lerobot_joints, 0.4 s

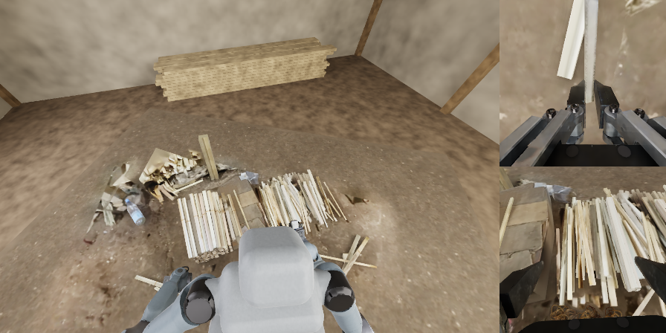R joints -90 66 22 116 22 -27 10, 424 -209 245, 81 12 -57, 14 -99 -1, 101. L joints 109 -36 -29 -103 -132 -16 -51, 124 481 80, 1 19 -98, 100 -5 0, 10. Camera -67 44 1472, 63 -2 -78, -7 -100 -3
{"right_j1.pos": -90.5, "right_j2.pos": 66.3, "right_j3.pos": 21.8, "right_j4.pos": 115.7, "right_j5.pos": 21.9, "right_j6.pos": -26.5, "right_j7.pos": 9.6, "right_grip.pos": 100, "left_j1.pos": 109.4, "left_j2.pos": -36.0, "left_j3.pos": -29.2, "left_j4.pos": -102.7, "left_j5.pos": -132.3, "left_j6.pos": -16.0, "left_j7.pos": -51.4, "left_grip.pos": 10}

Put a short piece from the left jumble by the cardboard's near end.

{"right_j1.pos": -90.5, "right_j2.pos": 66.3, "right_j3.pos": 21.8, "right_j4.pos": 115.7, "right_j5.pos": 21.9, "right_j6.pos": -26.5, "right_j7.pos": 9.6, "right_grip.pos": 100, "left_j1.pos": 106.8, "left_j2.pos": -38.2, "left_j3.pos": -21.9, "left_j4.pos": -107.8, "left_j5.pos": -124.4, "left_j6.pos": -15.8, "left_j7.pos": -53.7, "left_grip.pos": 0}
